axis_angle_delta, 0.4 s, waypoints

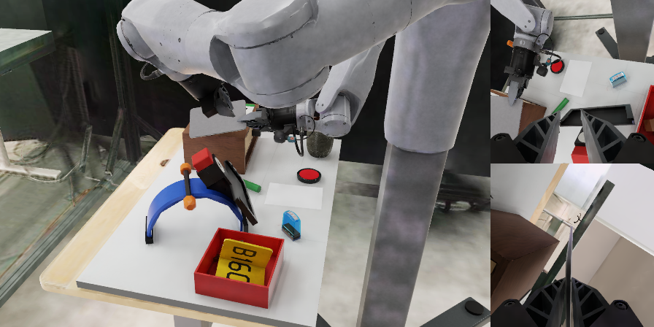R 403 -227 173, 99 4 -15, 11 51 85, 4. L 369 26 309, -37 -54 -76, -35 84 -42, 20. Camera 131 865 680, 20 -85 -49, -97 -23 0

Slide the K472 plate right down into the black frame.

right position: 1.6 5.1 -0.3; rotation: -0.89 0.42 0.16 31.8; gripper: 0.0
left position: 5.5 -6.0 -1.4; rotation: 0.25 -0.82 -0.51 26.3; gripper: 2.0
